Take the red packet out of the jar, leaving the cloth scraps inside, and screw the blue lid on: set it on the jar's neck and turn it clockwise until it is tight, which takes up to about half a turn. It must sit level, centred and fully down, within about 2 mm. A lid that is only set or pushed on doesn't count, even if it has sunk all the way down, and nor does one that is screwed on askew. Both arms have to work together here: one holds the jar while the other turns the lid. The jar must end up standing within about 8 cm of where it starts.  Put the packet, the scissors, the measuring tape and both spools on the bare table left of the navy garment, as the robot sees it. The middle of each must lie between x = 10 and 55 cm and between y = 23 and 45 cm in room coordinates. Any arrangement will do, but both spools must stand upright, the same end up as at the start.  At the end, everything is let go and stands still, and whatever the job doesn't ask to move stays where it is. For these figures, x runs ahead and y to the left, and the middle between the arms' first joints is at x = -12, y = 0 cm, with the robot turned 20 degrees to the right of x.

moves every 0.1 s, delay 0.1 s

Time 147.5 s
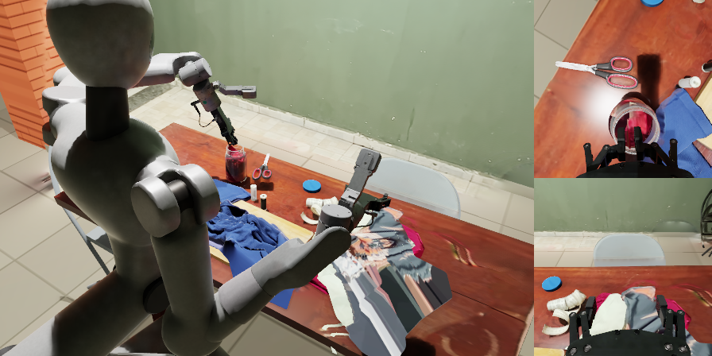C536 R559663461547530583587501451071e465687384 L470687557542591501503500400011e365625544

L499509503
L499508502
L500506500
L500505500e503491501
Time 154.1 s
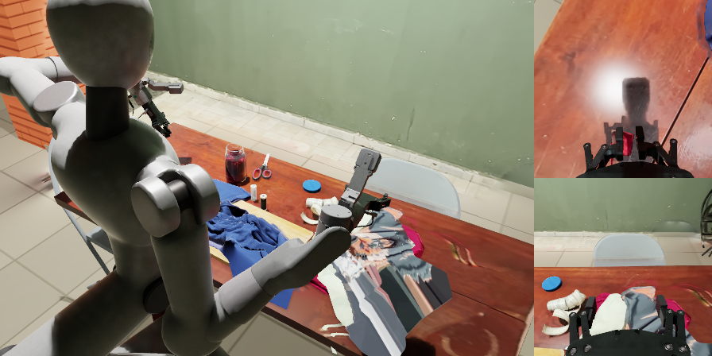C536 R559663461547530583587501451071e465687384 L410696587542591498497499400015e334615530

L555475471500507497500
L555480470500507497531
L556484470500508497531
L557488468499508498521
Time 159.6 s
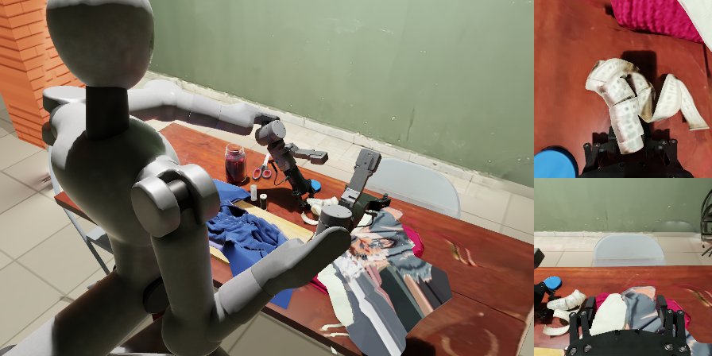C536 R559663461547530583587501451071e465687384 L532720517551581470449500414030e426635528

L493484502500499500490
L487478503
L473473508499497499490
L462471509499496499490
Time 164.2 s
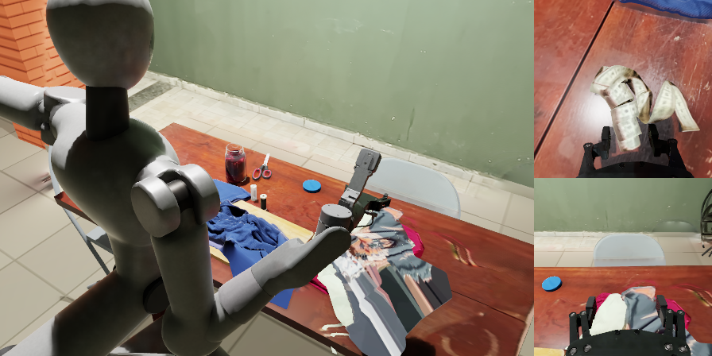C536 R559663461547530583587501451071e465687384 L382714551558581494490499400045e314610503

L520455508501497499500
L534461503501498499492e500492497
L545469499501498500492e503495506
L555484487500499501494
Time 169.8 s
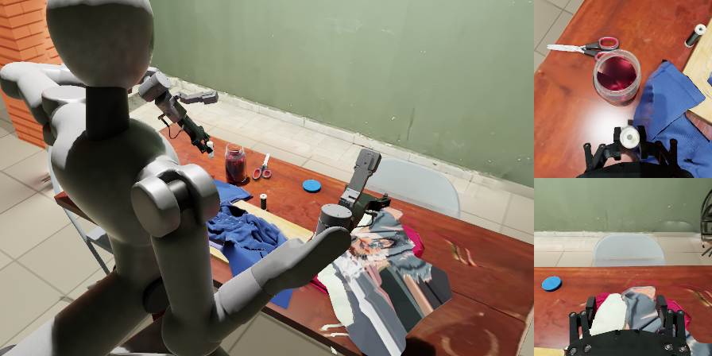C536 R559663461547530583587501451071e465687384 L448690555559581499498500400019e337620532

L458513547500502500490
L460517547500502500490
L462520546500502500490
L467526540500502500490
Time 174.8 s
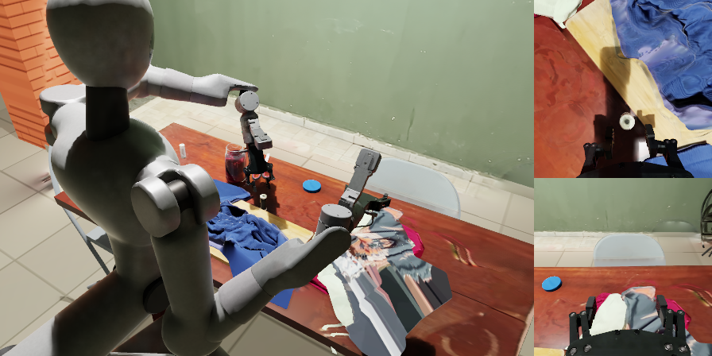C536 R559663461547530583587501451071e465687384 L492704517517586452406500466037e406624542

L500502500
hold
hold
L500505498
L500508496
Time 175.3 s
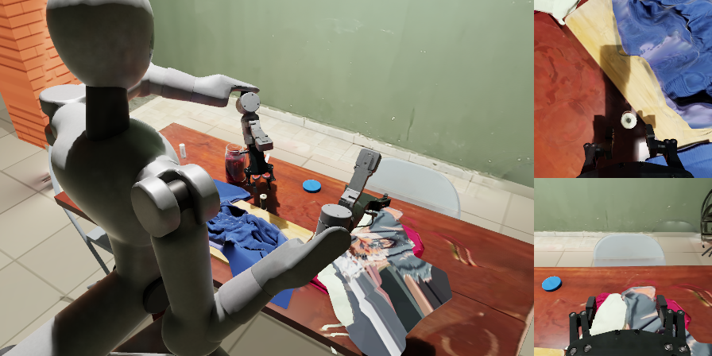C536 R559663461547530583587501451071e465687384 L493705517517587453406500466037e407623541

L500516494
L501521493
L500521493
L500518495e507502497
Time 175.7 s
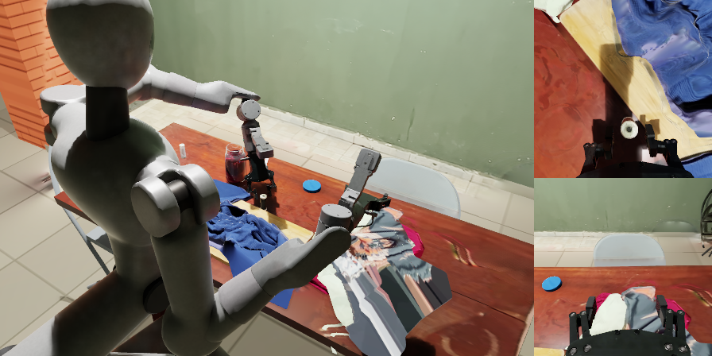C536 R559663461547530583587501451071e465687384 L493711515517586453406500466037e408626540

L500512498e506498498
L500507500
L501502500501500500462
L500501499500500500462
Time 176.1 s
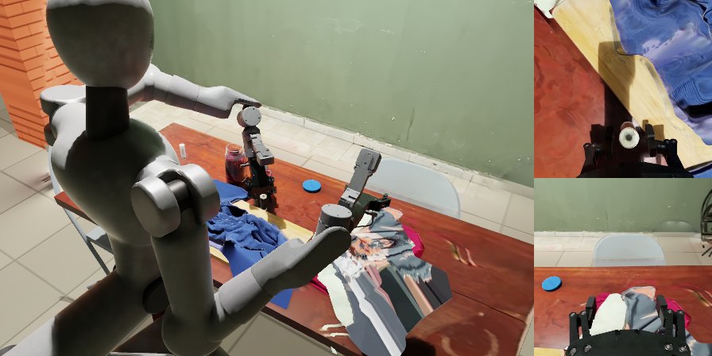C536 R559663461547530583587501451071e465687384 L493715514517587453406500466032e410626540

L499501499500500500474
L499501500500500500482
L499501500500500500482
L499501501500500500482
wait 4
L500497500
L500493500
L496485502500499500490
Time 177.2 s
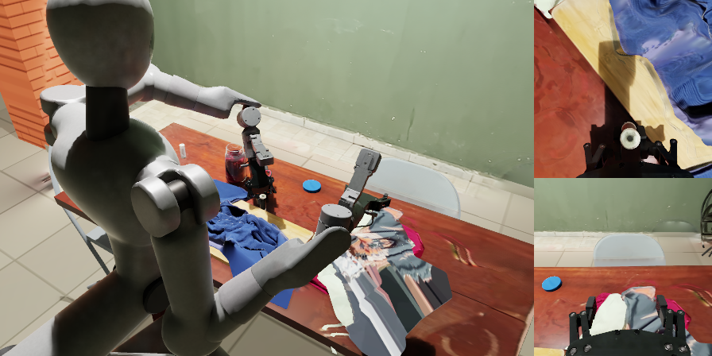C536 R559663461547530583587501451071e465687384 L493715514517587453406500466019e409626540

L491479504500498500490
L481474511500495499490
L472471515500492499490
L461472522500489499490
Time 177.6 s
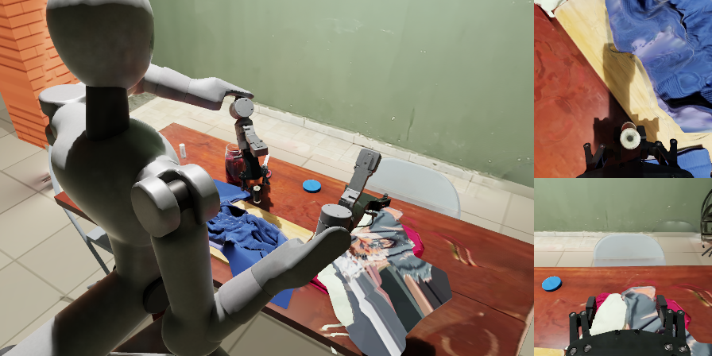C536 R559663461547530583587501451071e465687384 L487707517519587454408500461019e401621543

L455473524500488499490e441478509
L451479528500487500490e439482503
L450484530500488500490
L450492533500487500490
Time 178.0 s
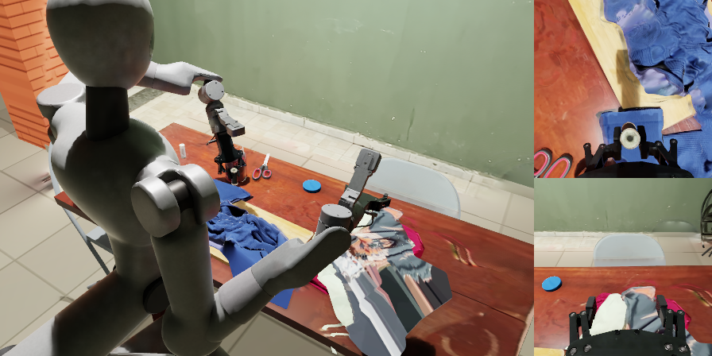C536 R559663461547530583587501451071e465687384 L468698528527587458416500446019e377614546

L450497535500487500490
L450502536500487500490
L451504537500487500490
L451505538499486500490
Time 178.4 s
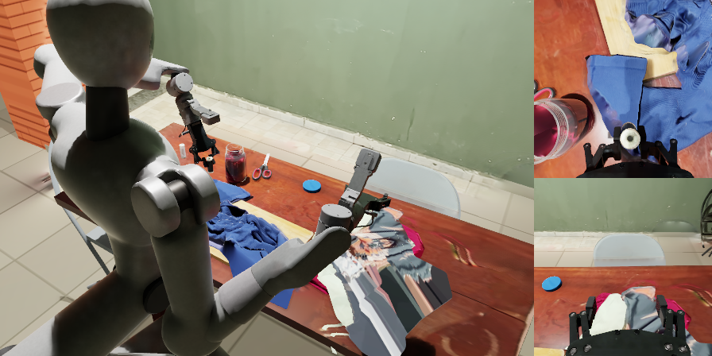C536 R559663461547530583587501451071e465687384 L448698543534587464428500431019e355614542

L451505539499486499490
L451509539500486500490
L452512538500486500490
L456517533500488500490
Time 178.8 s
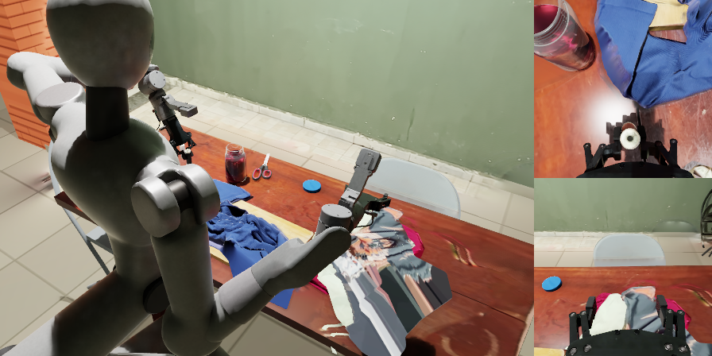C536 R559663461547530583587501451071e465687384 L428701559541586471442500418019e341616535

L459521530500488501490
L469523523500491501490
L478523517500493500490
L488519509500496500490
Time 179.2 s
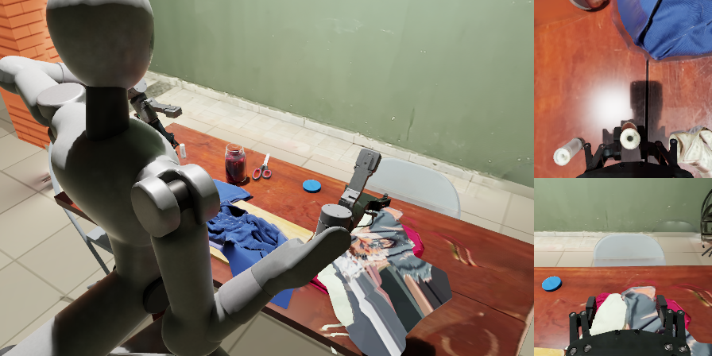C536 R559663461547530583587501451071e465687384 L413709570545587478455501411019e337617532

L495515503
L500508500
L501504500
L502501500499500500520
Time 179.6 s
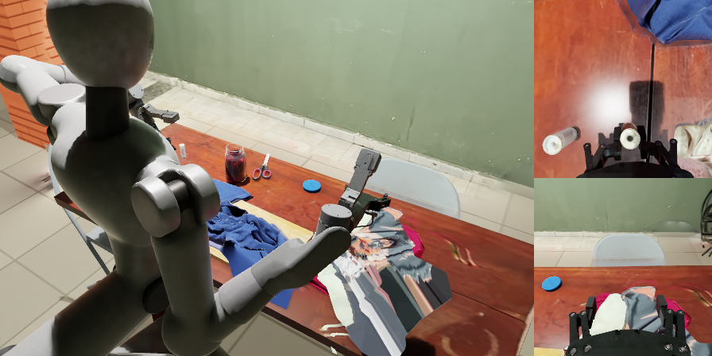C536 R559663461547530583587501451071e465687384 L410714571545587479457500410019e337618532

L502500500500500500520
L501500499500501500517
L501499499500501500505
hold
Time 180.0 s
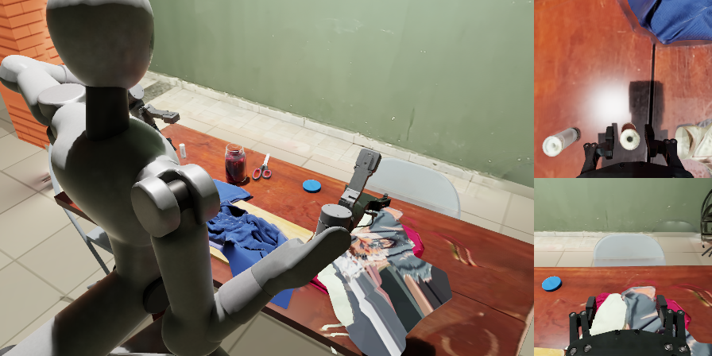C536 R559663461547530583587501451071e465687384 L411715571545587479457500410037e338618533

hold
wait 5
L505494499500497500500
L508489498500494501500
L516478497500489501500
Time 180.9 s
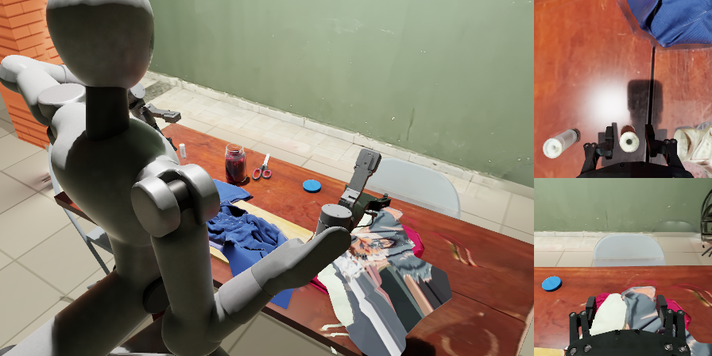C536 R559663461547530583587501451071e465687384 L412713571544587480459499409037e337618532

L523470496500486502500
L536465498500482503491
L545465500499479504491
L554472504500479504494
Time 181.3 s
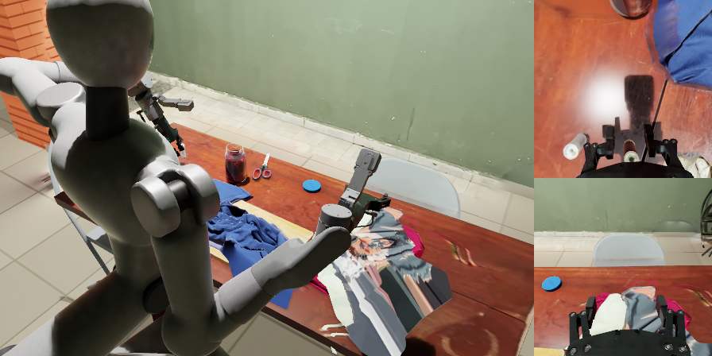C536 R559663461547530583587501451071e465687384 L422702570543590489484496401033e337616531

L558480508500479505500
L560486510500479505500
L561489512500478505500
L560491512499479506500
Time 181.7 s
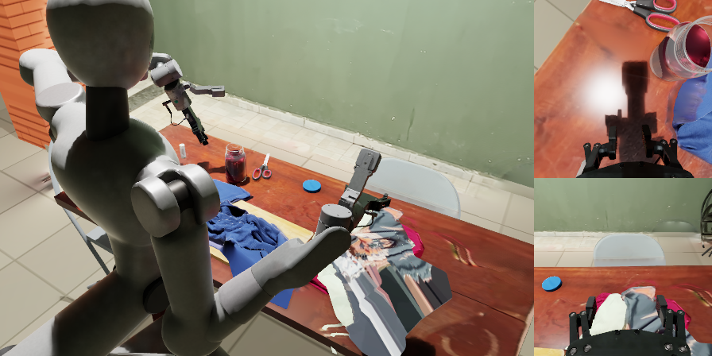C536 R559663461547530583587501451071e465687384 L446694574538592503518496402030e352614540

L560492512499479506500
L557498506499478505500
L553505499499478506500
L547517488500477506500e563498499
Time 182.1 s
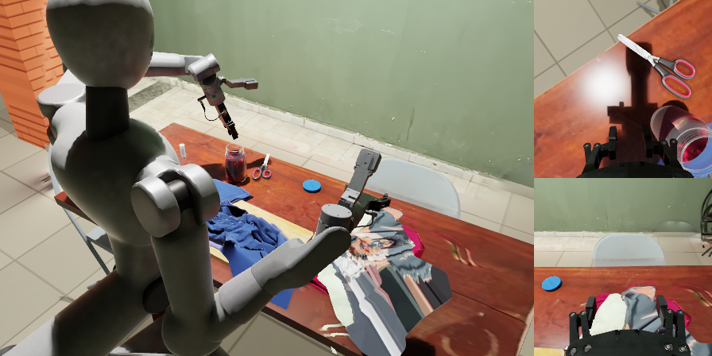C536 R559663461547530583587501451071e465687384 L469692577528595512549496413030e377616546

L542525479500478506500e559504494
L531534474500479507500
L528539469499480506500
L522538469497485504500
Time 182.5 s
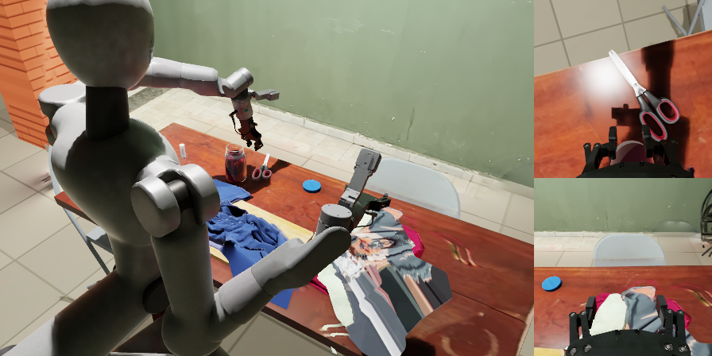C536 R559663461547530583587501451071e465687384 L486701570515597521575503434030e399621544

L517532474496488502500
L508519488499493502500
L503513494499497501500
L500507499e502510497
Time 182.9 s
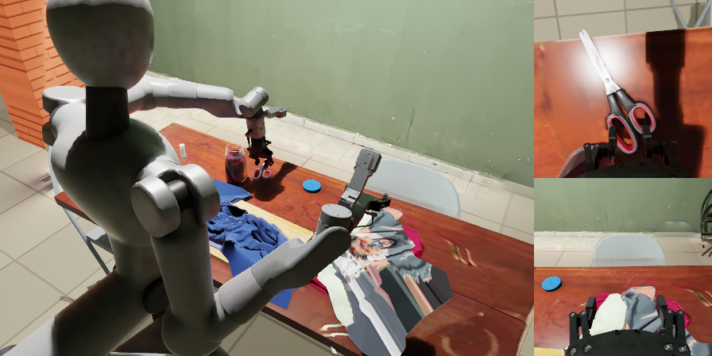C536 R559663461547530583587501451071e465687384 L492712561509598519583503445030e409633539

L499503500e500509498
L499502499
hold
L498501501
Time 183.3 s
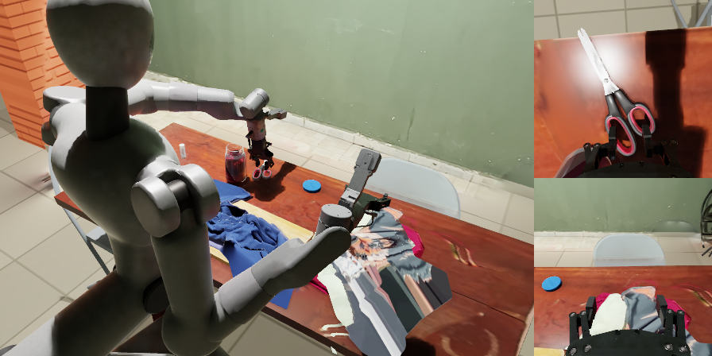C536 R559663461547530583587501451071e465687384 L492713561509598519584503445030e409635538

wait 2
L499503501
L500505502
L501506501
L501506500
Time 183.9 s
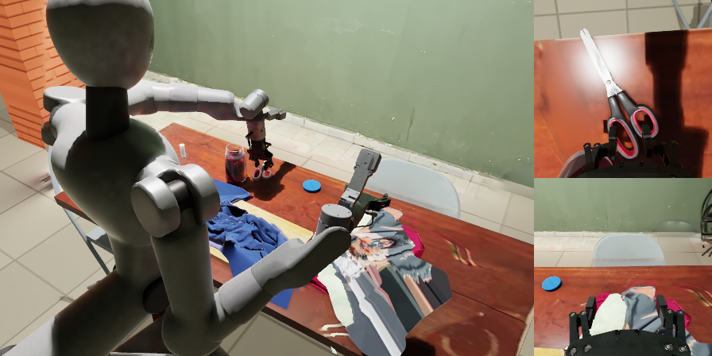C536 R559663461547530583587501451071e465687384 L492714562509598519584503446030e409636538

L501507500e501511496
L501506500e501513495
L501507497
L501506499
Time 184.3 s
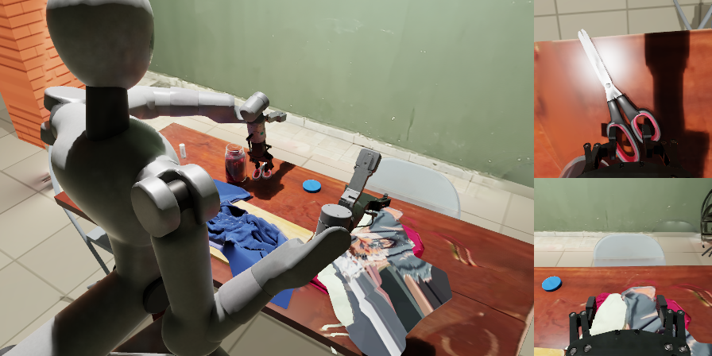C536 R559663461547530583587501451071e465687384 L492716562508598519584503446030e409639537

L501506499
L501506499
L501507499
L501506498
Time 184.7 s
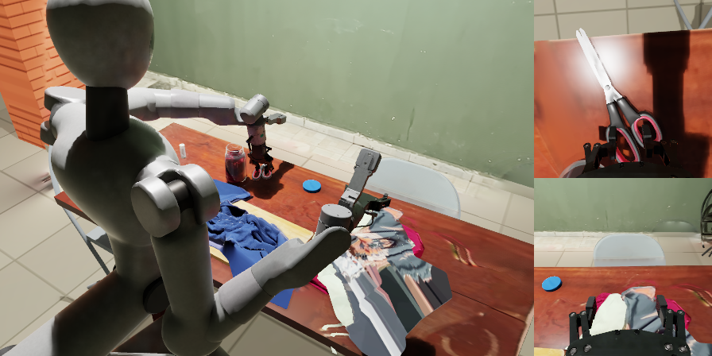C536 R559663461547530583587501451071e465687384 L492718563509598519584503446030e410640536

L501505498e501509496
L500505499e501509496
L500500500
L500500500
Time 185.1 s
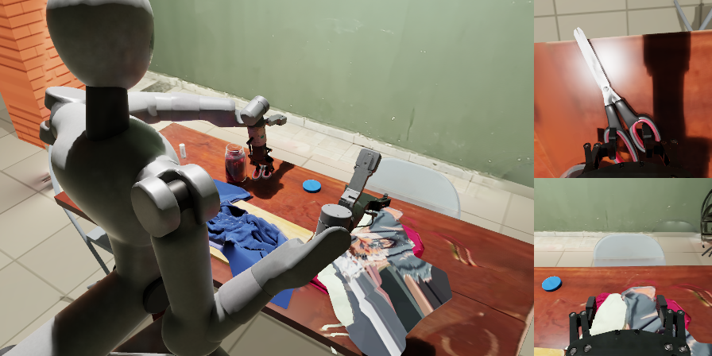C536 R559663461547530583587501451071e465687384 L492719563509598519584503446030e410642535

hold
hold
L500501499501500500470
L500502499501500500470
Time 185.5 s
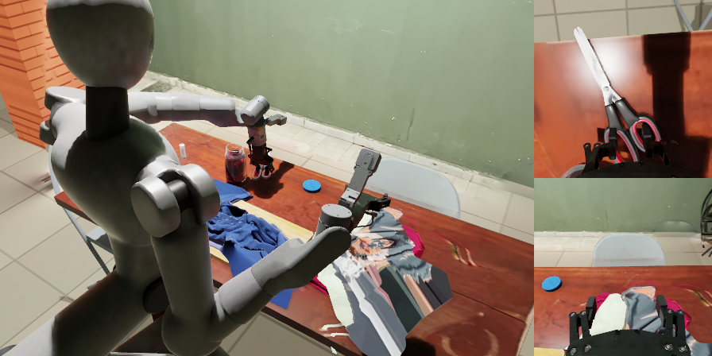C536 R559663461547530583587501451071e465687384 L492719563509598519584503446024e410642535

L500502499500500500482
hold
hold
hold
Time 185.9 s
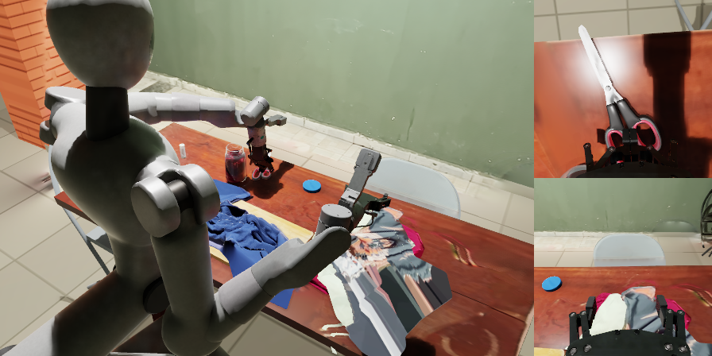C536 R559663461547530583587501451071e465687384 L492720563508598520584504446000e410642535

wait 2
L501497501
L501494502
L501490506502497498540
L502487509504494497540
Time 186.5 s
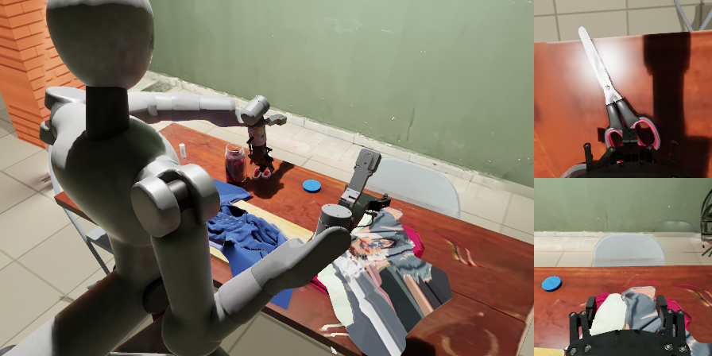C536 R559663461547530583587501451071e465687384 L492719563509598520584503446004e410642535

L501490513506489496536
L502494514507486494517
L500498513507487494505
L500499512507487495500
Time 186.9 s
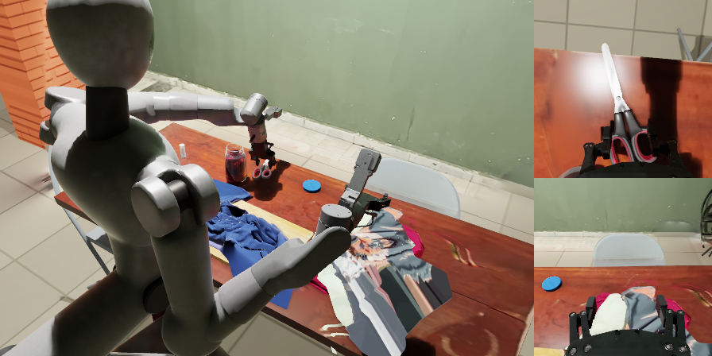C536 R559663461547530583587501451071e465687384 L494715568512595530592501461043e409643536

L500500508505490497500
L500501503503495498500
hold
hold
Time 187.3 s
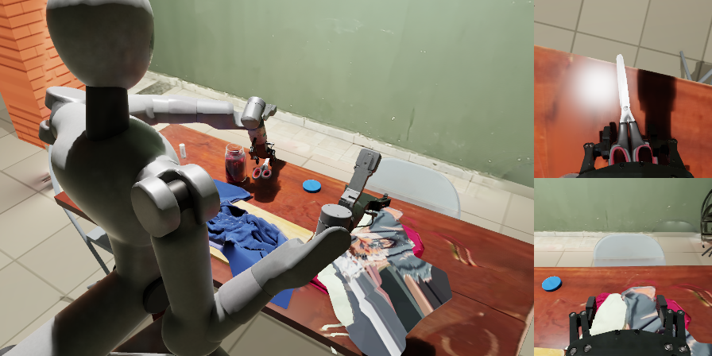C536 R559663461547530583587501451071e465687384 L494716571512592537596499472043e408644535

L499499502
L499499502
hold
hold
hold
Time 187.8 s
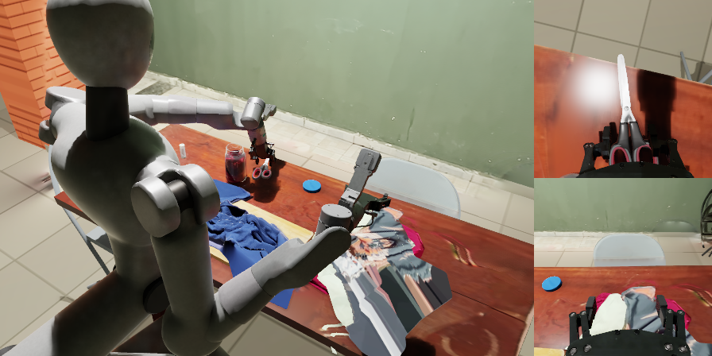C536 R559663461547530583587501451071e465687384 L494716571512592537596499472043e408644535

hold
L501502501
L501505501
L501506499
L501507497
L501508498
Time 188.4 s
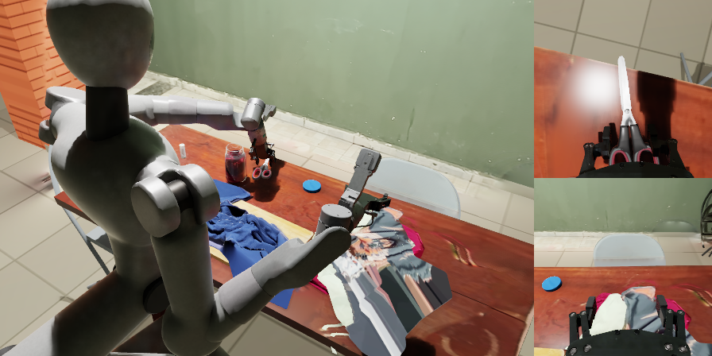C536 R559663461547530583587501451071e465687384 L494717572512592538596498472043e408645535

L500507498
L500507498
L500507499
L500507499
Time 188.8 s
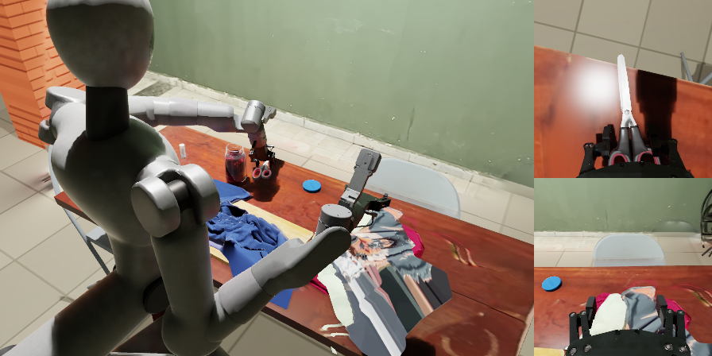C536 R559663461547530583587501451071e465687384 L494719572512592538596498472043e408645535

L500507498
L501507498
L501507498
L500500500
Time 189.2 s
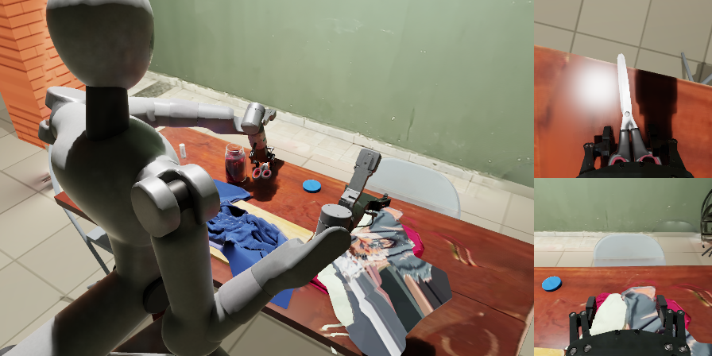C536 R559663461547530583587501451071e465687384 L494720572512592538596498472043e409646534

L500500500
hold
hold
L501501499500500500460
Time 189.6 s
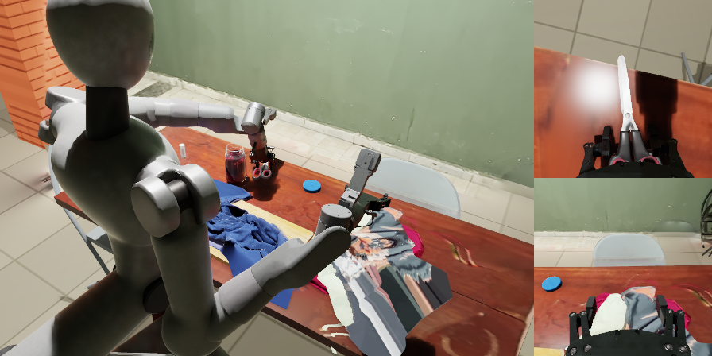C536 R559663461547530583587501451071e465687384 L494720572512592538596499472043e409646534

L501501499500500500460
L501501499500500500468
L500501499500500500469
L500501499500500500469
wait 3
L500497500
L500494500
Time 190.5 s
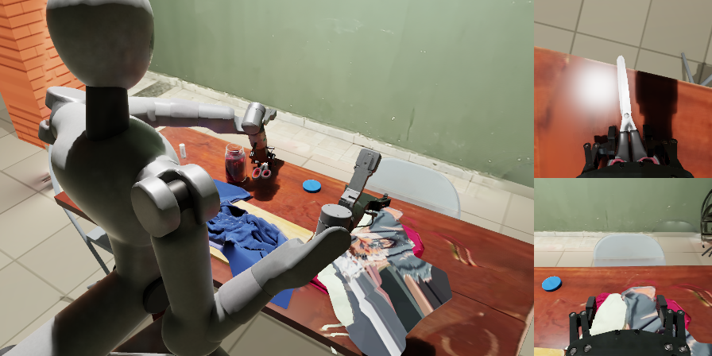C536 R559663461547530583587501451071e465687384 L494720572512592538596498472032e409646534

L500486502
L501479505
L501481506
L501486504
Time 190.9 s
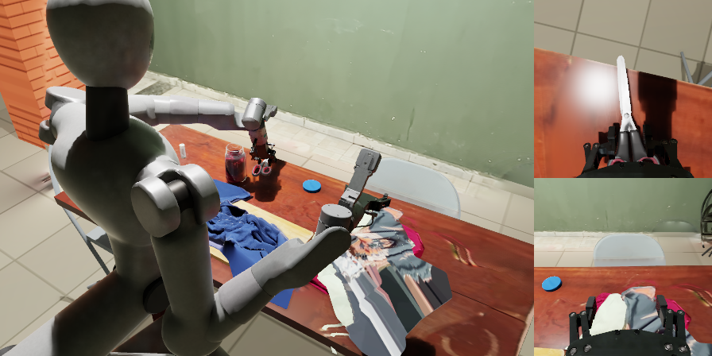C536 R559663461547530583587501451071e465687384 L494716572512592537596499472032e409644535

L499492503
L500495503
L499498503
L499498503
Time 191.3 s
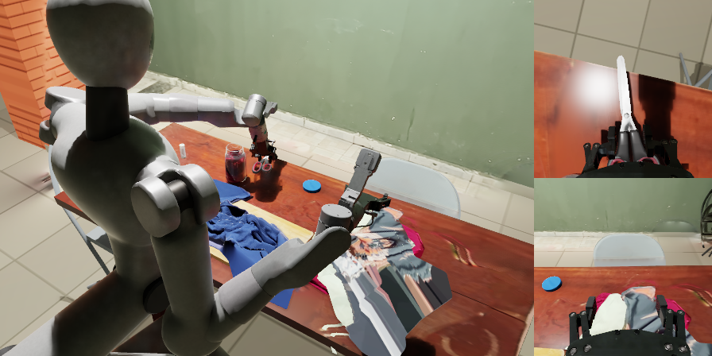C536 R559663461547530583587501451071e465687384 L495714572512592538596499472032e409643536

L499498503
L499498503
L499498502
L500499502
L500499501
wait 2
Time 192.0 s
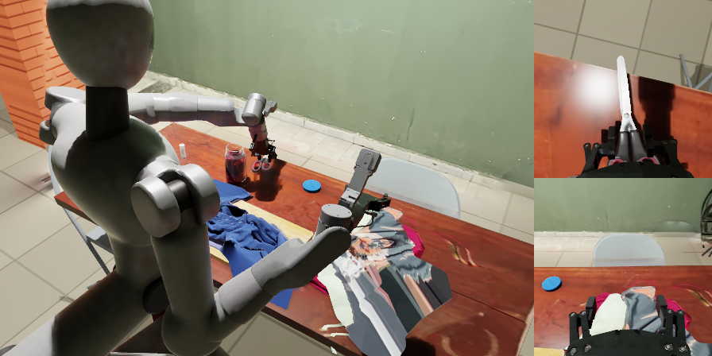C536 R559663461547530583587501451071e465687384 L494713573512592538596499472032e408643536

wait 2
L499498506500503500490
L497497513500506500490
L491494528501510500490
L487493538501514500490
L475492544501518500490
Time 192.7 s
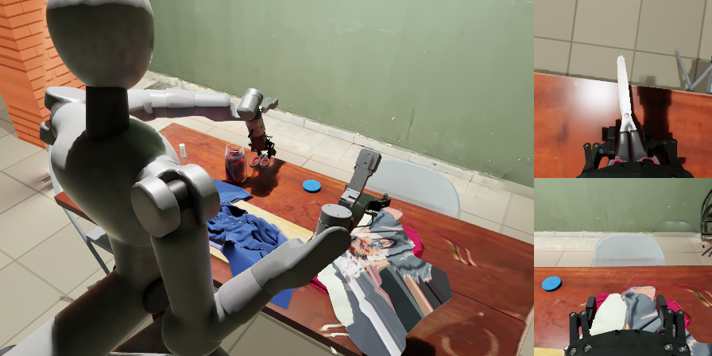C536 R559663461547530583587501451071e465687384 L493711579518592536592498460032e405640538

L465492543500521500490
L451494537500522501490
L444495529501522501490
L437498523501522501490
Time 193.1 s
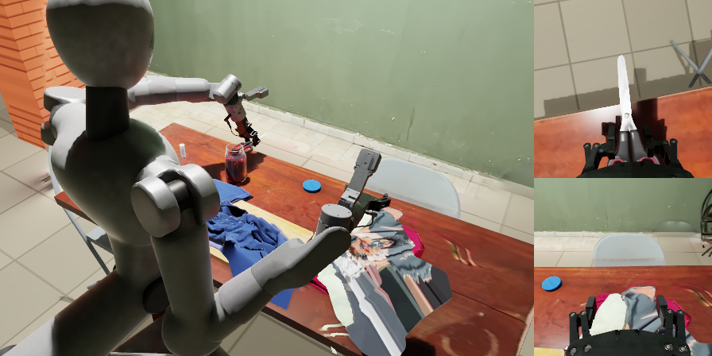C536 R559663461547530583587501451071e465687384 L479708594529591528574498432032e390634544

L435499519500522501490
L434499518499522501490
L434498518499523501490
L432501519500524501490
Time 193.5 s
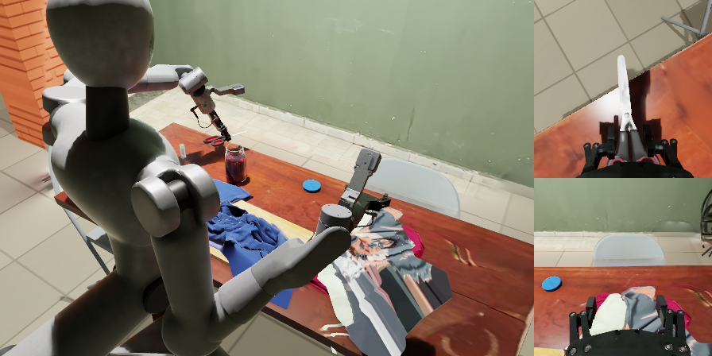C536 R559663461547530583587501451071e465687384 L456707602537591517547498412032e371627545

L428504520500524501490e476485496
L434512519500521502490
L444517518500519502490
L458523513500515501490
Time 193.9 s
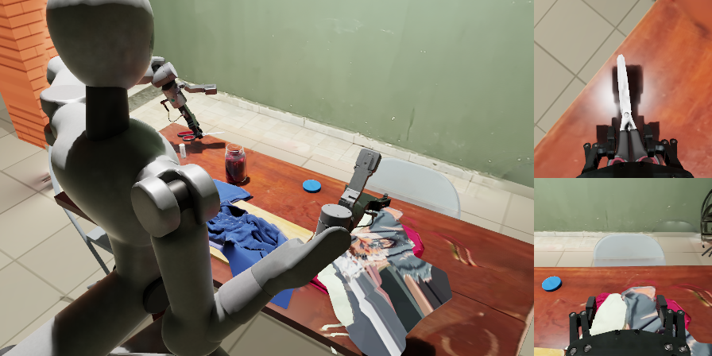C536 R559663461547530583587501451071e465687384 L431709609541591504514498401032e363623544

L469526509500511501490
L482523504500506501490
L491519502500502502490
L497511499
